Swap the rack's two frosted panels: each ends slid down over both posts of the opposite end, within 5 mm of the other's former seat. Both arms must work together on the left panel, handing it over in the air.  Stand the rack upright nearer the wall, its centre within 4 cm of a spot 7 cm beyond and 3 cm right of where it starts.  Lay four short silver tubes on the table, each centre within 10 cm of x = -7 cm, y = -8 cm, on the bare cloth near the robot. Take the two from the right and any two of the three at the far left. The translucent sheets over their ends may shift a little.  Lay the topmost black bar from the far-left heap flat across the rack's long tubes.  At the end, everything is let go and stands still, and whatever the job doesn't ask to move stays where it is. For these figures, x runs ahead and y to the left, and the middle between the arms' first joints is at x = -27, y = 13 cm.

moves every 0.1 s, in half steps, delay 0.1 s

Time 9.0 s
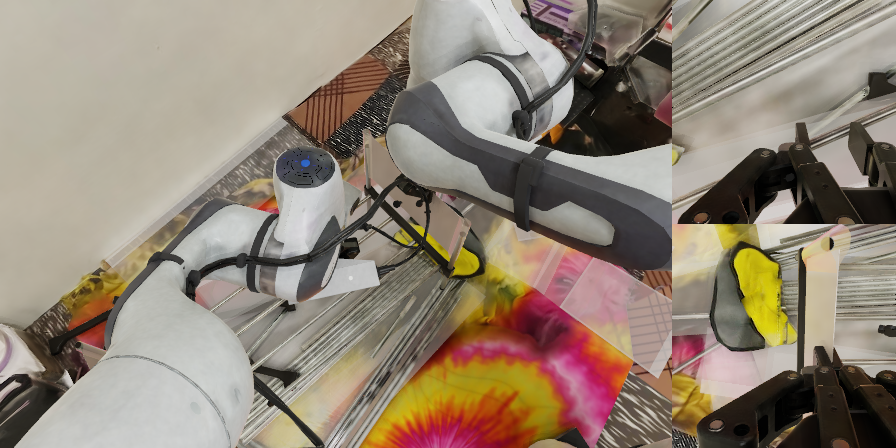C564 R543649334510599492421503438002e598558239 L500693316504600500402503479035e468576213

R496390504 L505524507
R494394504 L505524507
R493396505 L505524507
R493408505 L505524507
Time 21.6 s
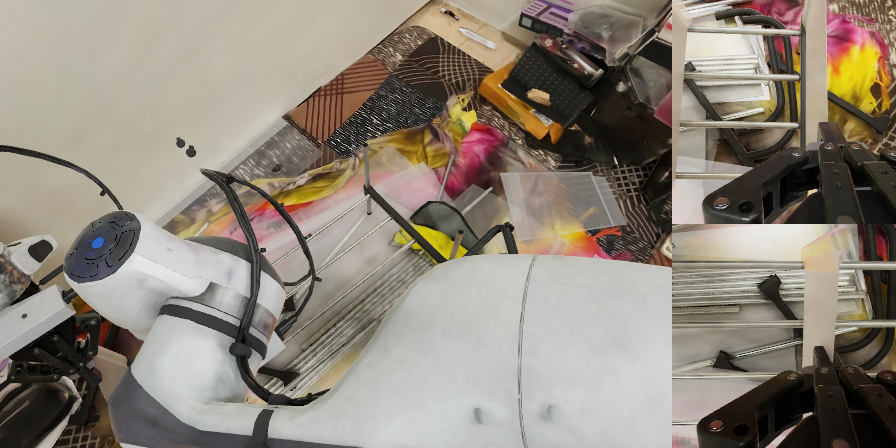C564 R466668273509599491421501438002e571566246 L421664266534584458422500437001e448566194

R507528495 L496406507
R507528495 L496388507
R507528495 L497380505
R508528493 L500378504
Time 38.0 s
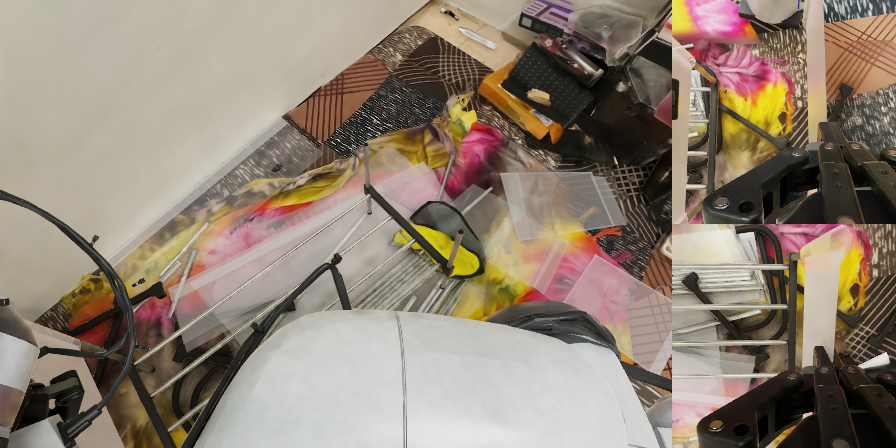C564 R432636248507599492421500438002e545584244 L394621229530588462422499438002e456558172

hold
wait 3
R502502501
R502508501
R502508501
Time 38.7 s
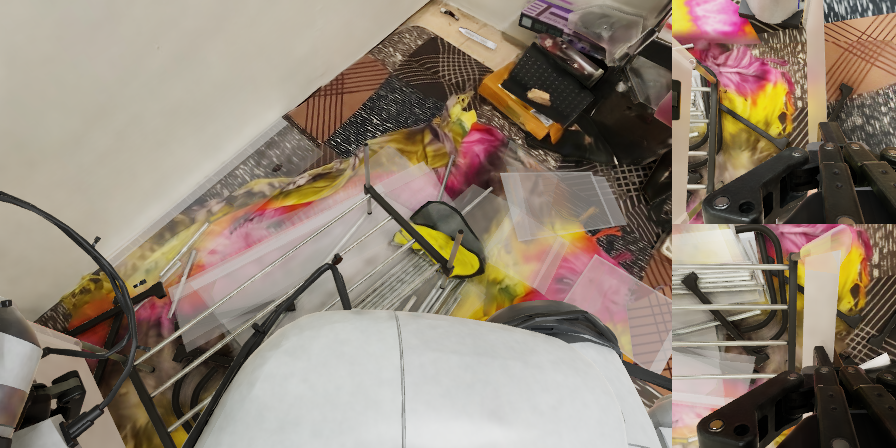C564 R432637248507599492421500438002e545584244 L394621229530588462422499438002e456558172

R502506501
hold
hold
hold
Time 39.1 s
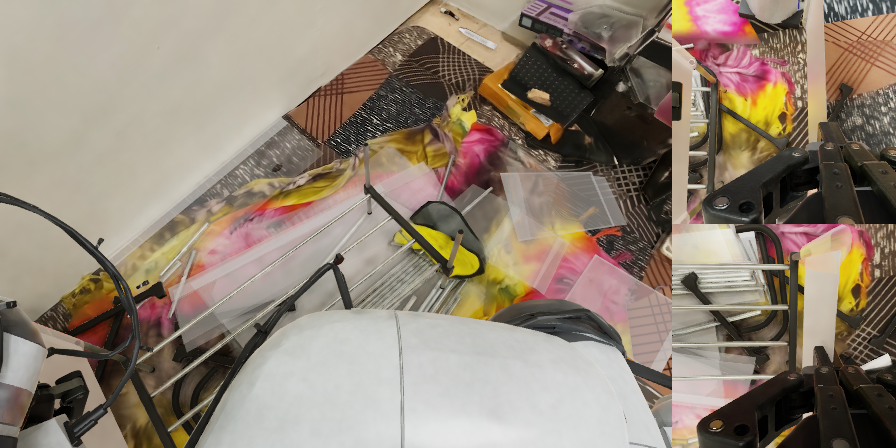C564 R432637248507599492421501438002e546583244 L394621229530588462422499438002e456558172

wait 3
R500520500
R501542498
R505564498
R510580498
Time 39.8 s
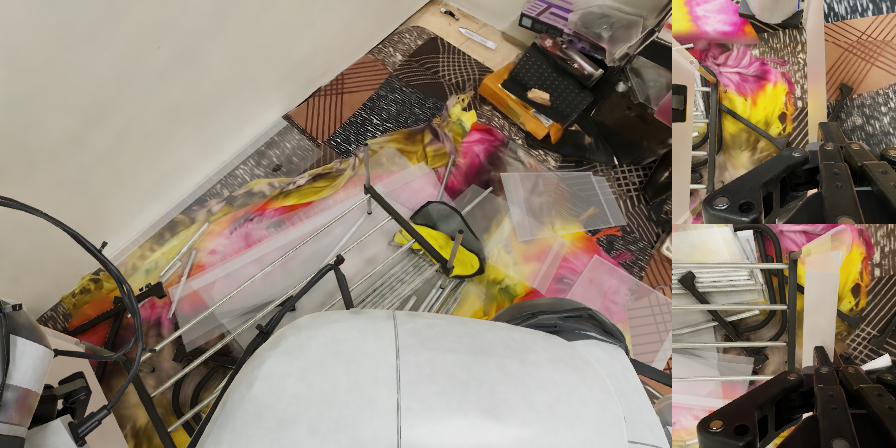C564 R432642248507599492421500438002e546583244 L394621229530588462422499438002e456558172

R513584497
R513584497
R513578496
R513566496
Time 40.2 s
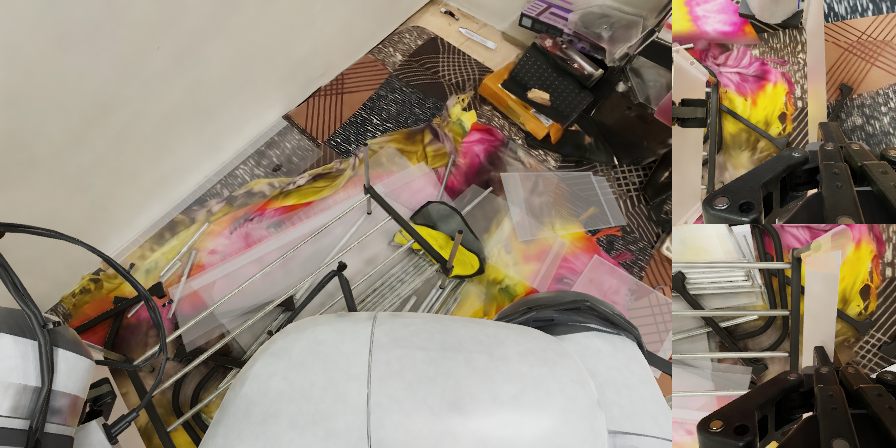C564 R432655248507599492421500439002e548582245 L394621229530588462422499438002e456558172

R511552496
R510540498
R507530499
R505524498
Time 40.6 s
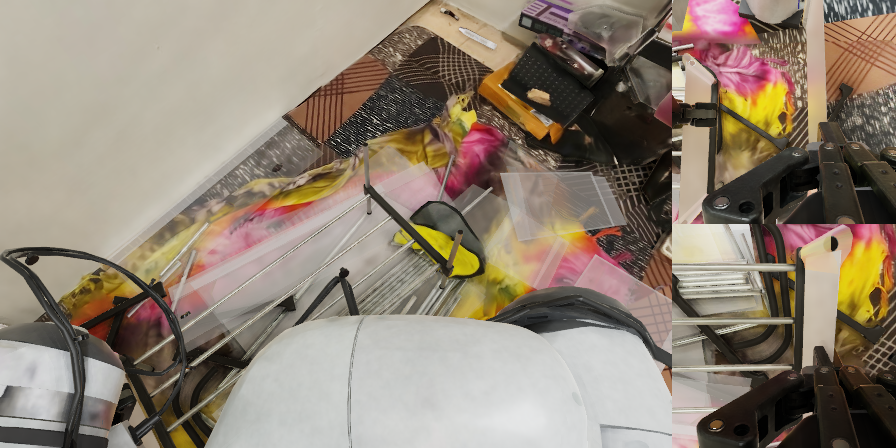C564 R434664248507599491421500439002e548581246 L394621229530588462422499438002e456558172

R503518499
R501512498
R501510498
R500512500
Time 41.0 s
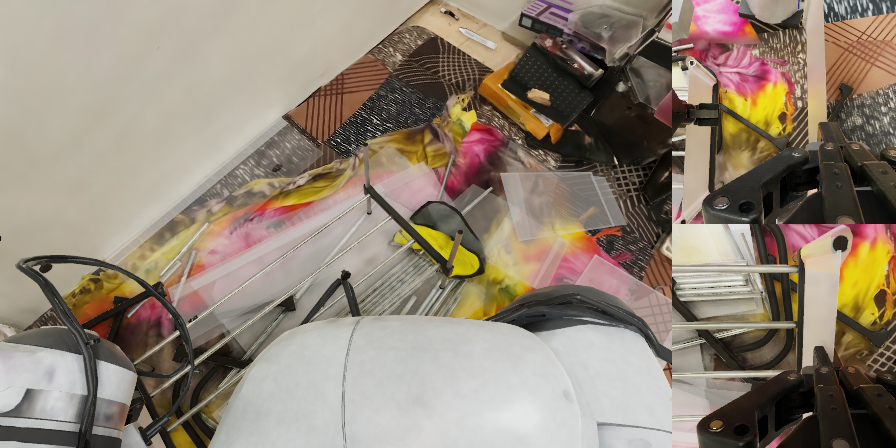C564 R434667248507599491421500439002e548581246 L394621229530588462422499438002e456558172

R500514500
R500512500
R498506499
hold
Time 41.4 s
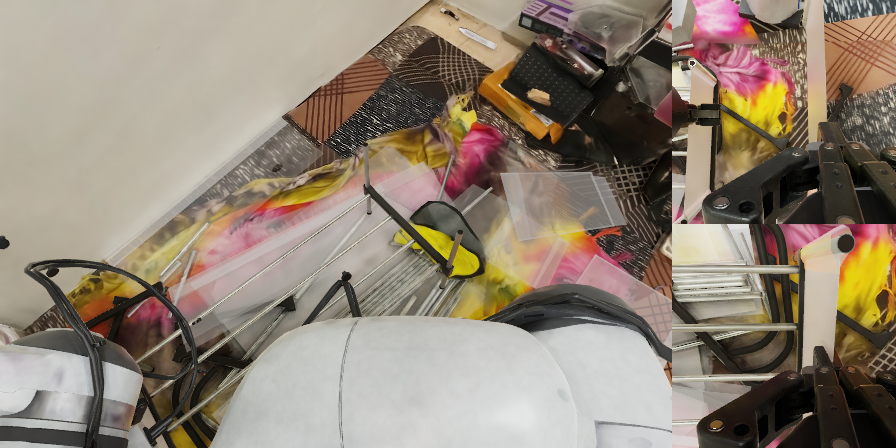C564 R435669247507599491421500439002e549581246 L394621229530588462422499438002e456558172

hold
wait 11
R499502502500500500533
R499502502500500500533
R499502502500500500532
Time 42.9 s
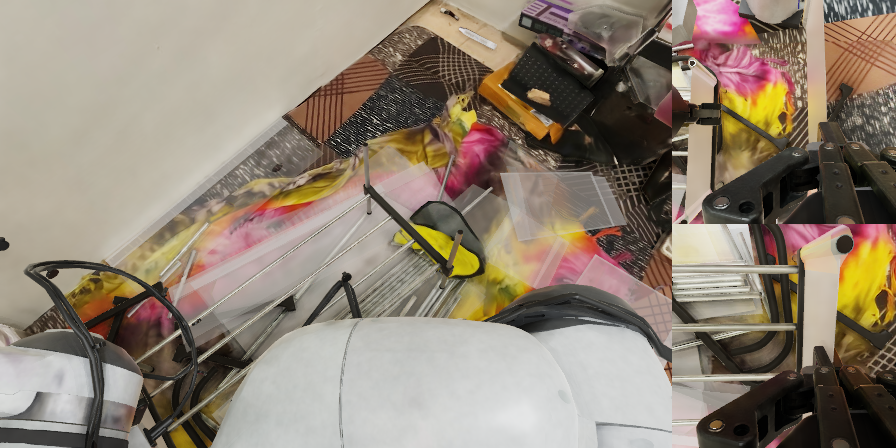C564 R435669247507599491421500438015e549581246 L394621229530588462422499438002e456558172

R498498504502500501519
R495472506502500501506
R492448507
R496420509
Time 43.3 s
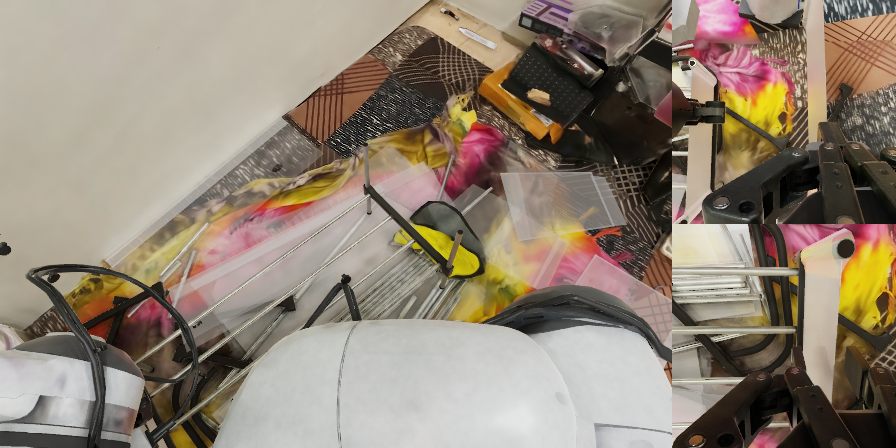C564 R434669247506599492421500438035e549581245 L394621229530588462422499438002e456558172

R502396510
R508390511
R525392513503500499500
R541398516
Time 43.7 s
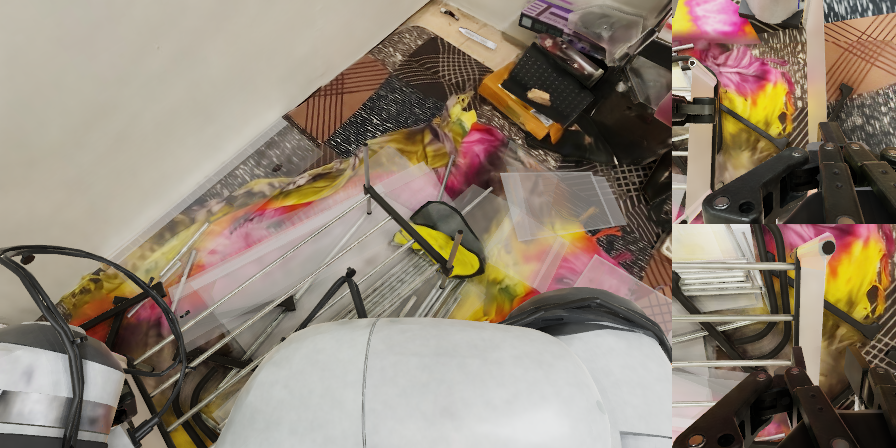C564 R434656248505600493421500438035e551579244 L394621229530588462422499438002e456558172

R555406519502500501500
R569410523504502502500 L513500511
R583418526 L525500521
R593422524502502501500 L537498530
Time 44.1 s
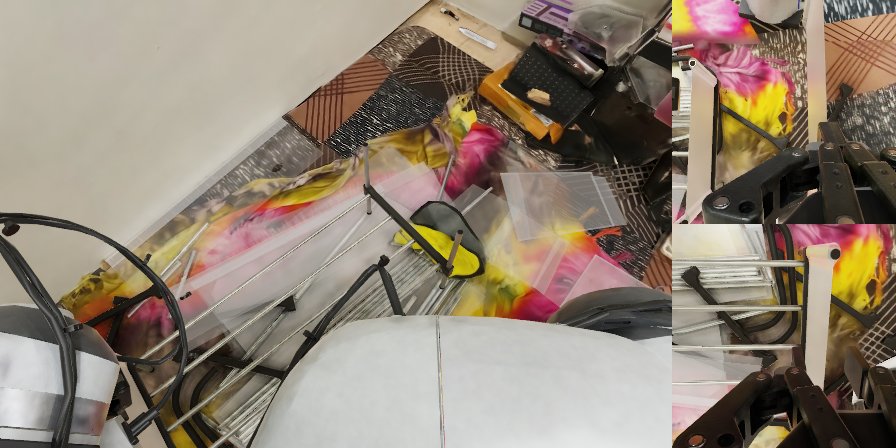C564 R439643251503600496421500438035e558573242 L395621230529588462421499438002e456558172

R597424522504500502500 L553498542
R597424522 L565498553
R597426520504500502500 L572498556
R596428519504502502500 L580498560
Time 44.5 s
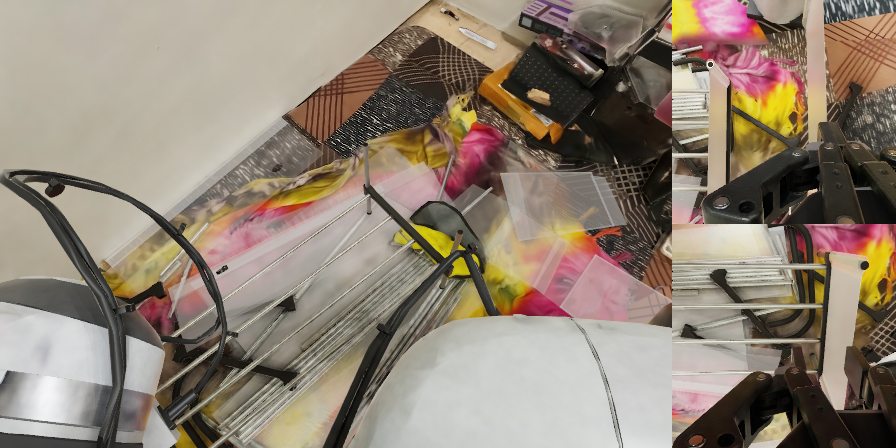C564 R450633255501600499422500438035e569566239 L402621236529588461421499439002e457558173

R596428519504502502500 L580496563
R586436516 L574496557
R576454513502500501500 L574496557
R564470510 L575498560
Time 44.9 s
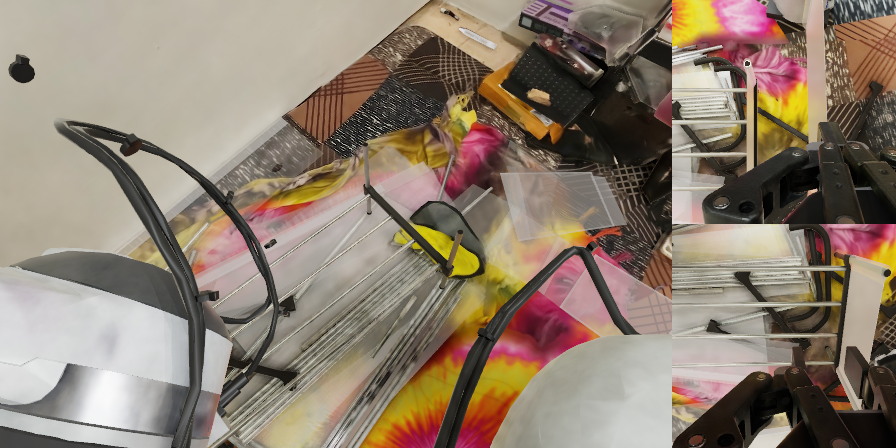C564 R460623258498600503421500438035e579561235 L413620245528588461420499439002e458558174

R555484505500500500500 L570498557
R541498503 L572500561
R530508502 L573500564
R521512499 L568500561
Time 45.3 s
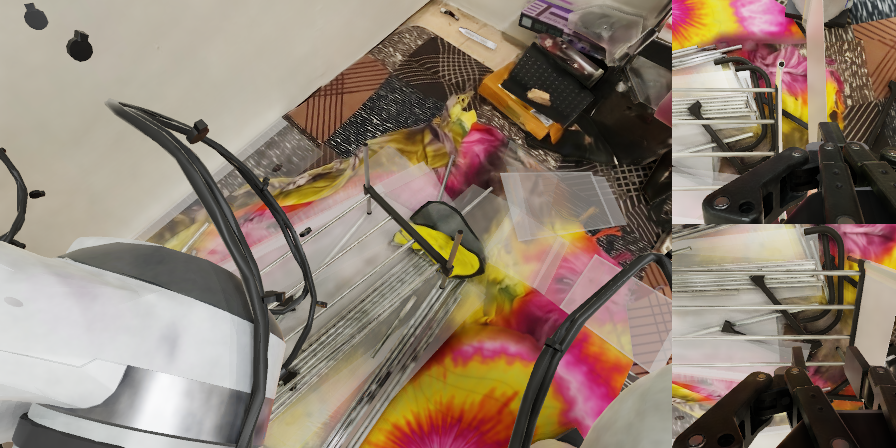C564 R466623259499600504421502438035e584559233 L424620253528588462420499439002e459559176

R513516500 L572502563
R510516498 L572504565
R508512497 L568504561
R508504497 L569514564
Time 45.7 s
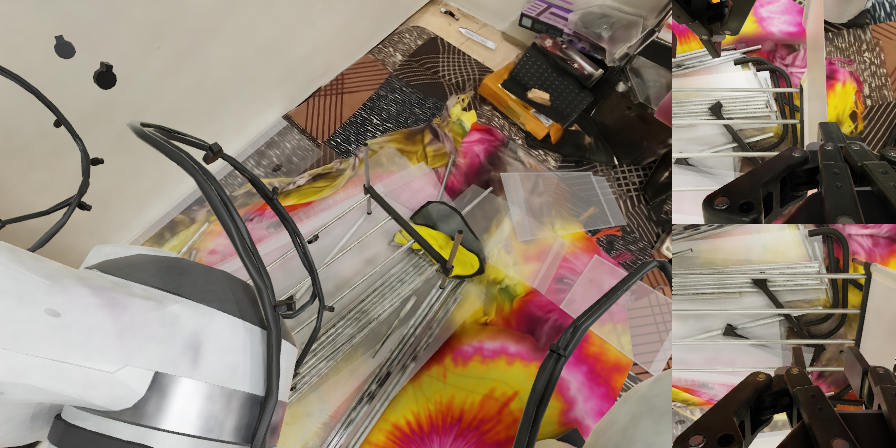C564 R466627259500600504421502438035e585559232 L434620261528588461420499440002e459559180

R508496497 L571524564
R507490499 L565530562
R507486499 L560538559
R507486499 L552540553503494499499
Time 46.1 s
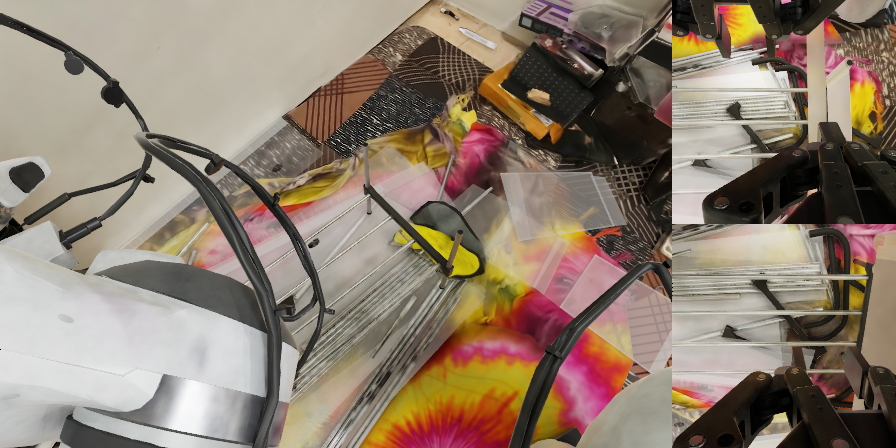C564 R467628259500600504421502438035e585559232 L444624268528587460420498440002e459561184

R507486499 L544540547503494499499
R505486498 L541536538501494498499
R504486497 L538530532501494498499
R504488497 L531524527503494499499
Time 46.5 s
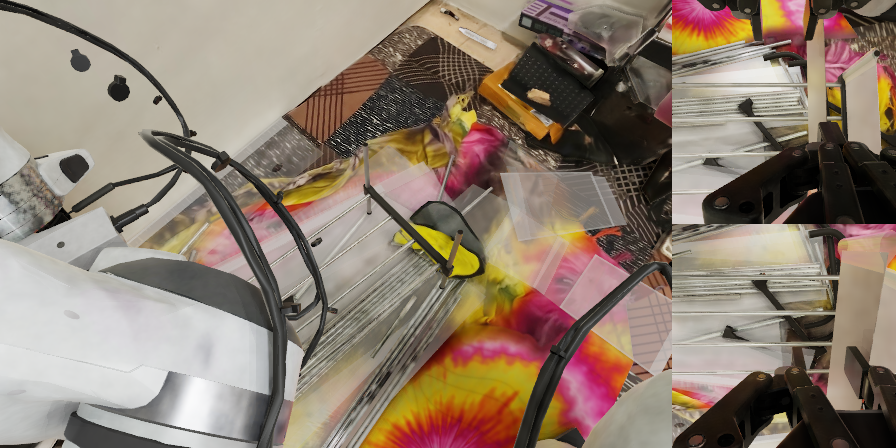C564 R467628259499600504421502438035e585559232 L449629273528587460420498440002e459562187

R504492497 L524520523503492499499
R504494497 L521518520503492499499
R504494497 L522518518503492499499
R504496497 L522520518503494499499
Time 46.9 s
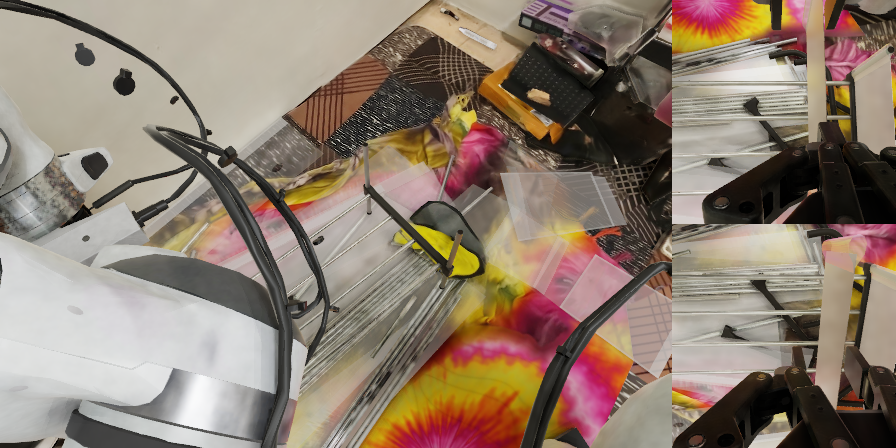C564 R467627259499600503421501438035e586559232 L450631275528587460420499440002e459562189

R504496497 L525520517503494499499
R504496497 L521518515503494499499
R504496497 L519516512503492499499
R504496497 L515512510503492499499
